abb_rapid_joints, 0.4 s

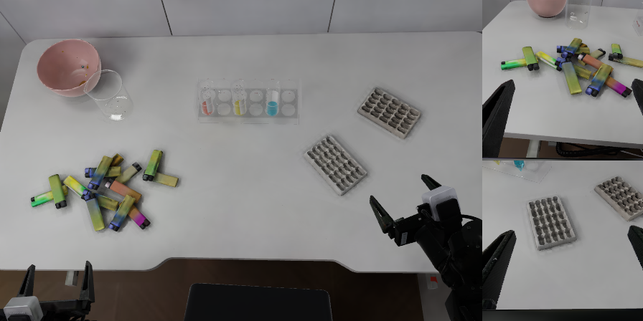R joints 5 63 -10 -35 16 -7, 260 -258 154, 88 34 -34, 38 -92 6, 94. L joints 3 1 -1 3 2 -4, 116 340 122, 99 7 -8, 8 -100 6, 95. Camera 8 -15 868, 40 5 -92, 3 -100 -4
T_ROB_R: MoveAbsJ [4.6,63.5,-10.1,-35.4,16.3,-6.8], vmax, fine, tool0;
T_ROB_R: g_MoveTo 94.3;
T_ROB_L: MoveAbsJ [2.6,1.1,-0.7,2.7,2.4,-4.2], vmax, fine, tool0;
T_ROB_L: g_MoveTo 95.0;

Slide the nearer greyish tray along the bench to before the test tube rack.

T_ROB_R: MoveAbsJ [7.2,86.8,-13.2,-47.7,22.3,-11.3], vmax, fine, tool0;
